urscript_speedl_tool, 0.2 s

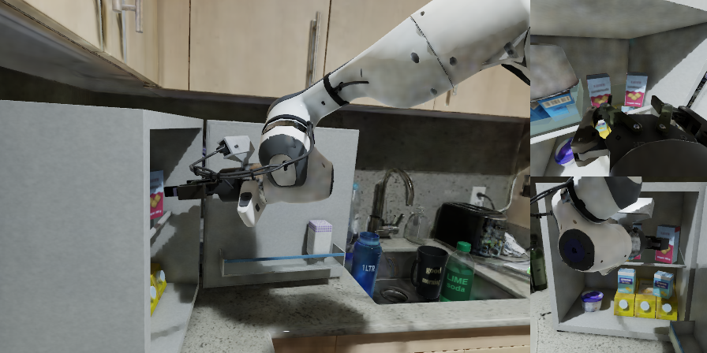R -192 148 644, -95 16 26, 26 1 96, 86. Camera 489, 1 17 99, 100 -6 0

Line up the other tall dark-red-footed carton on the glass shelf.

speedl(in_tool([0.004, 0.028, 0.017, -0.21, -0.01, 0.02]), a=5)
rq_move(2)
